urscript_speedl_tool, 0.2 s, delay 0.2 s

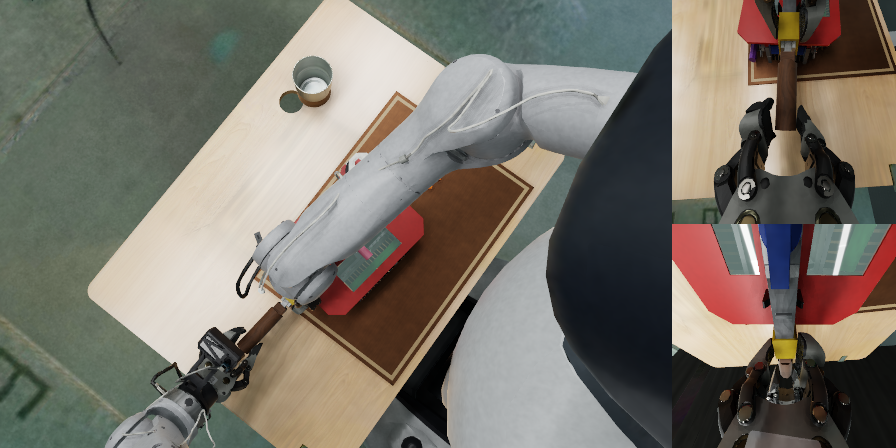R -70 1018 58, -6 99 -9, 73 -2 -68, 30. L -155 1029 -31, 52 56 65, 77 2 -64, 28. Camera 1109, 0 98 17, 100 0 0

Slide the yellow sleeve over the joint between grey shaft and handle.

speedl(in_tool([-0.028, 0.000, 0.004, 0.00, 0.00, 0.00]), a=5) # right
rq_move(199) # right
speedl(in_tool([0.001, 0.002, 0.001, 0.00, 0.00, 0.00]), a=5) # left
rq_move(255) # left
